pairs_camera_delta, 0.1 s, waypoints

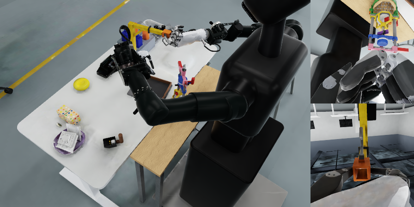R 50 -316 1167, -90 -33 29, -44 67 -60, 25, tips -15 121 191, -16 173 200, -26 128 150, -48 134 143, -69 139 137. L -8 -142 1113, 75 43 51, -10 -69 72, 35, tips 58 127 193, 60 185 201, 60 135 146, 80 139 136, 101 145 128. Camera 1143, 0 -62 -78

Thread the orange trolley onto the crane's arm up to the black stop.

R: position x=+0 y=-1 z=+0 rotation rx=+0.1 ry=+0.0 rz=+0.1 grip=-25 thumb thumb_x=+0 thumb_y=+0 thumb_z=+0 | L: position x=+0 y=+0 z=+0 rotation rx=+0.1 ry=+0.1 rz=+0.2 grip=+5 thumb thumb_x=+0 thumb_y=+1 thumb_z=+0 index index_x=+0 index_y=-1 index_z=+0
